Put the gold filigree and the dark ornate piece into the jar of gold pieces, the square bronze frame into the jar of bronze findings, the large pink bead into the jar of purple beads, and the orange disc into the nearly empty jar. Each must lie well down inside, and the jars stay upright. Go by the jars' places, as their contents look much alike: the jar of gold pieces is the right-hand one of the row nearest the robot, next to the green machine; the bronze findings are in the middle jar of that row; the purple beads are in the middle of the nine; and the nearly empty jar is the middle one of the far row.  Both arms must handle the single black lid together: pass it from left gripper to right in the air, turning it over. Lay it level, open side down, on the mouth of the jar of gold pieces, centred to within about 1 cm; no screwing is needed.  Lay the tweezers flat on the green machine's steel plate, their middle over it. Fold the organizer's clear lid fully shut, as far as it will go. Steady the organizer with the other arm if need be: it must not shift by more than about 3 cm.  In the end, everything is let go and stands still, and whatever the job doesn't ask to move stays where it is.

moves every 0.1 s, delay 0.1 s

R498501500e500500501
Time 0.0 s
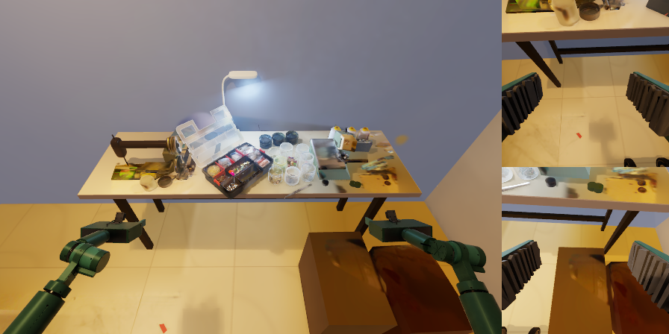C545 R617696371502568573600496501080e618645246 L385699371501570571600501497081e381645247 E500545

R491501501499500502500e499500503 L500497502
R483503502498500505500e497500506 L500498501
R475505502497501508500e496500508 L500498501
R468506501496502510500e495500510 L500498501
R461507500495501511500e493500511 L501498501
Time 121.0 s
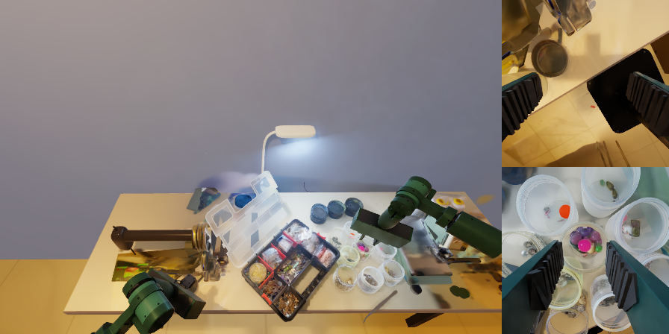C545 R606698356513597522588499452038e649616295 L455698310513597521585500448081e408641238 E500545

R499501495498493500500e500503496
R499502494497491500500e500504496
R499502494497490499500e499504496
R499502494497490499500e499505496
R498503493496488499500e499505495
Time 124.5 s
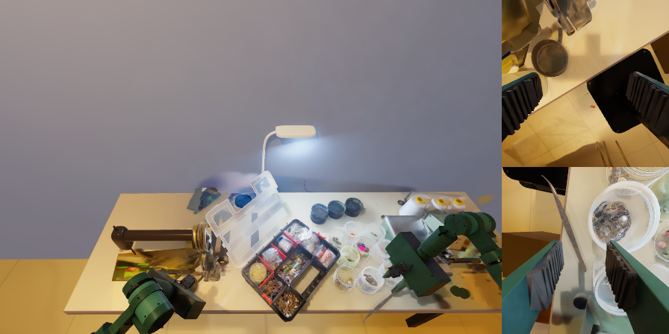C545 R612703320482598489479507598038e648633263 L455698310513597521585500448081e408641238 E500545

R506499492502488503500e501501491
R505500493501489503500e500501493
R504500494501491502500e500501494
R504499495501492502500e501501494
R504500495501492502500e501501494
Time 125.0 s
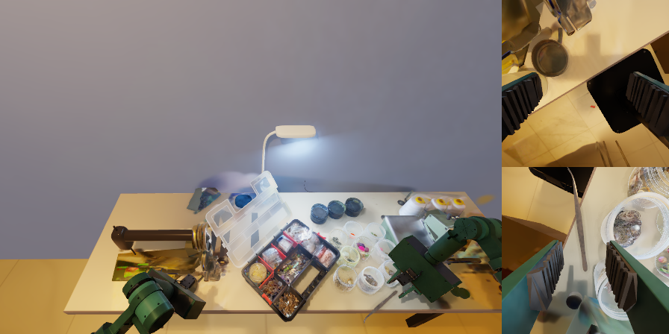C545 R615703316479597487459503591038e648634259 L455698310513597521585500448081e408641238 E500545

R503500496501494502500e500501494
R503499496501496501500e500501495
R502499497501497501500e501500496
Re501500498
Re500500500
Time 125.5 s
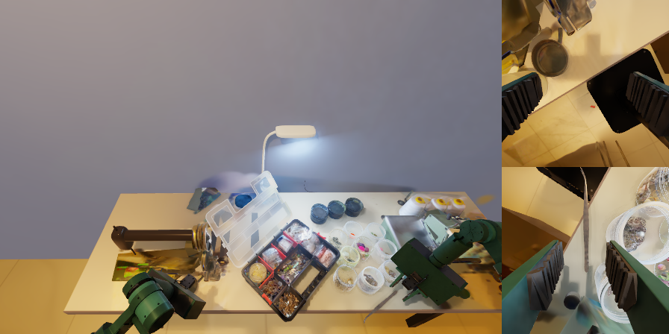C545 R616702314477596487451501587038e648634257 L455698310513597521585500448081e408641238 E500545

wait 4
R500506500500499500500
R499511501
R499507500
R500506500
R500508500
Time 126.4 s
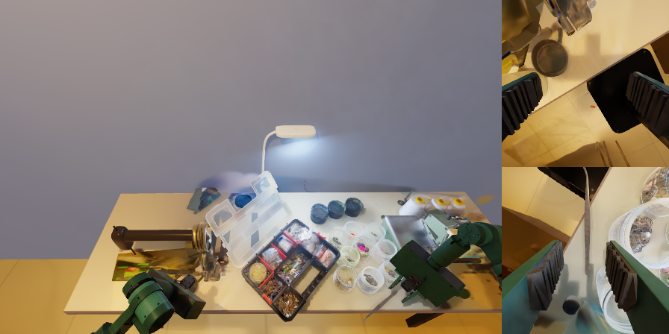C545 R616706314477596486450501587038e647634256 L455698310513597521585500448081e408641238 E500545

R499508500
R500507500
R500507500
R500506500
R500505500
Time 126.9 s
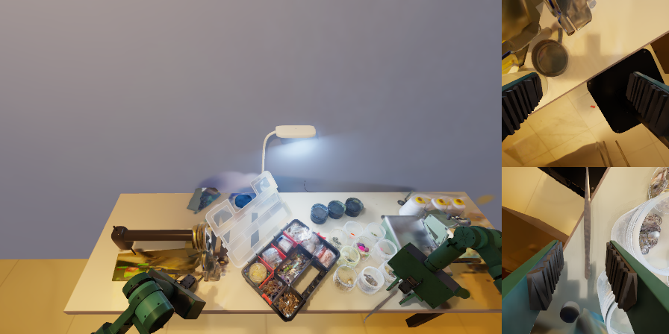C545 R616710314477596486450501587038e646635256 L455698310513597521585500448081e408641238 E500545

R500505500
R500505500
R500505500
R500504500
R500503500
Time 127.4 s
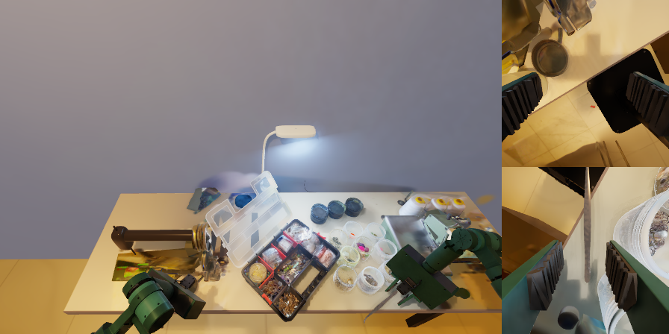C545 R616712314477596486450501587038e646635256 L455698310513597521585500448081e408641238 E500545

R500504500
R499503500
R499502500
R500503500
R501504499
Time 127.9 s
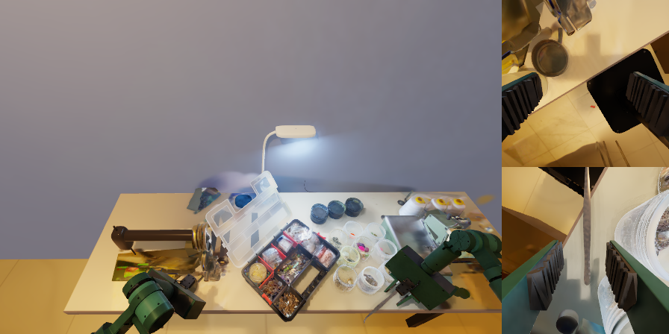C545 R616714314477596486450501587038e645635256 L455698310513597521585500448081e408641238 E500545

R500504499
R500503500
R500503500
R500504500
R500502500
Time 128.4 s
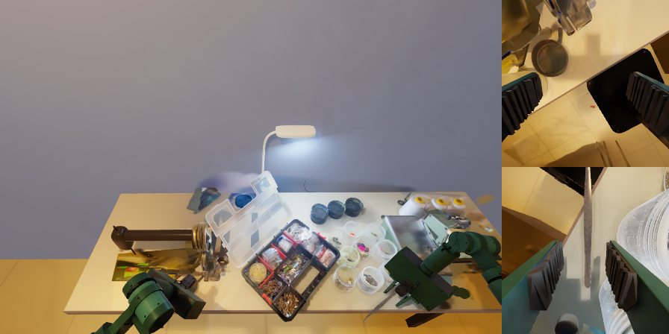C545 R616716314477596486450501587038e645636256 L455698310513597521585500448081e408641238 E500545

hold
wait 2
R499505501500498500495
R498509503500497500495
R499510503500499500494
R499511501500500500494
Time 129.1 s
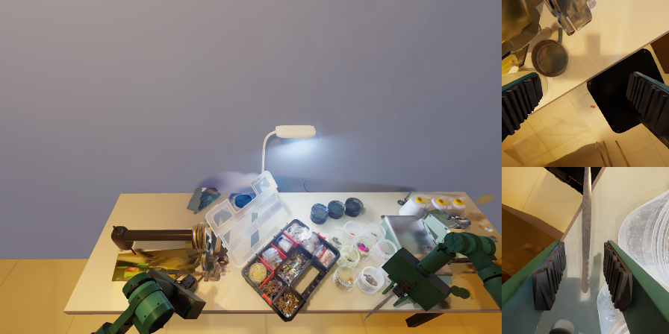C545 R616718314478596486448501586033e644636257 L455698310513597521585500448081e408641238 E500545

R499511499500500500494
R500511500500500500494
R500507500500500500495
R500502500
R500502500
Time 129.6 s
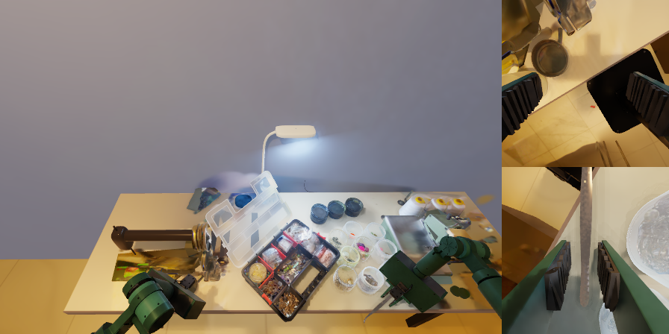C545 R615723314478596486448501586024e642637258 L455698310513597521585500448081e408641238 E500545

R500502500
R500502500
hold
hold
R500500500500500500495
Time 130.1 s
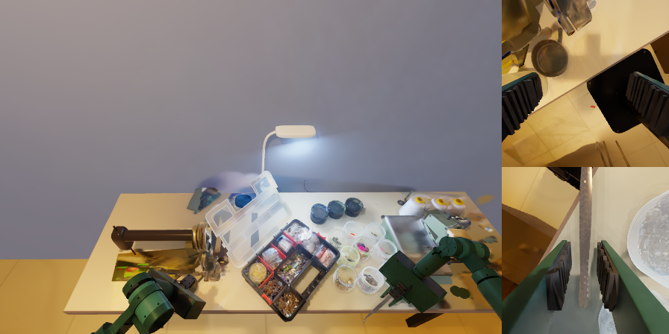C545 R615724314478596486448501585023e642637258 L455698310513597521585500448081e408641238 E500545

R500500500500500500495
R500501500500500500494
R500500500500500500494
R500500500500500500494
R500500500500500500495
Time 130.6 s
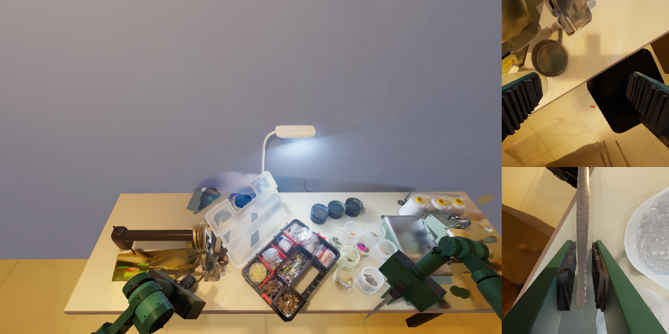C545 R615724315478596486448500585014e642637258 L455698310513597521585500448081e408641238 E500545

R500500500500500500495
R500500500500500500495
R500500500500500500495
R500500500500500500495
R500500500500500500495
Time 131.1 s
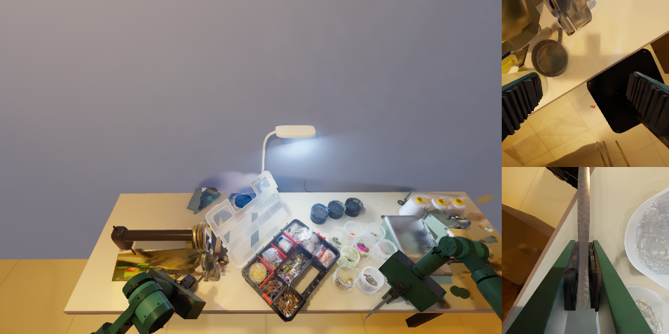C545 R615724315478596486448500585009e642637258 L455698310513597521585500448081e408641238 E500545

R500496500500500500507
R500492500
R500490500
R500488500
R500488500
R501488500
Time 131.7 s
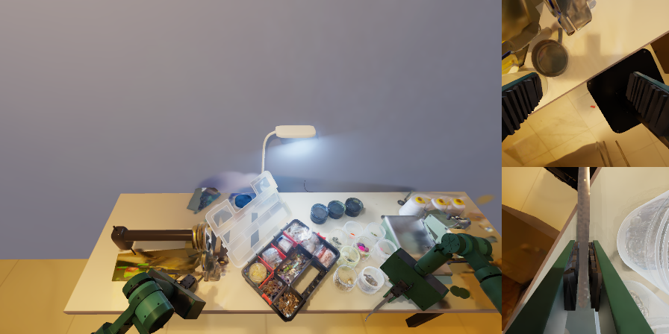C545 R615719315478596486448500585009e643636258 L455698310513597521585500448081e408641238 E500545

R500488500
R500488500
R501493500
hold
hold
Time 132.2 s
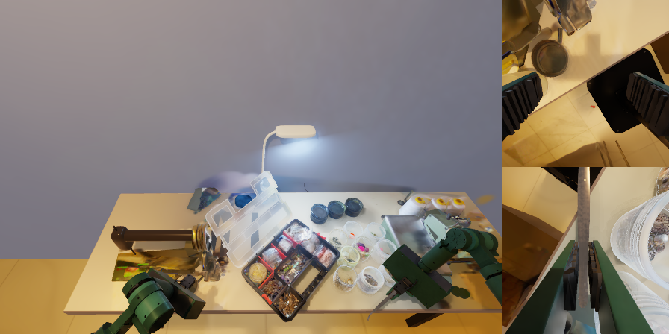C545 R615714315478596486448500585009e645636257 L455698310513597521585500448081e408641238 E500545

hold
R500494500500507500500
R500488500500513499500
R500487500500514499500
R500487500500515500500
R501487500499516500500
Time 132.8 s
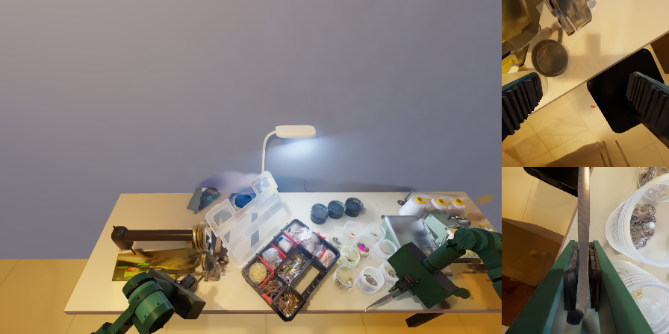C545 R615709315476597490465501594009e644636254 L455698310513597521585500448081e408641238 E500545

R501487500499516500500
R502489501500517499500
R503490501500518499500
R503491501500518500500
R504492501500518500500
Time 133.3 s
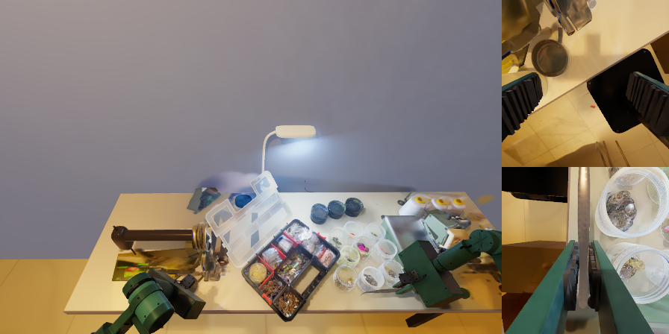C545 R616703316475597498498502600009e640638249 L455698310513597521585500448081e408641238 E500545

R504492500499518499500
R504492501499518499500
R504492502500518500500
R505492501500518500500
R505493502500518499500
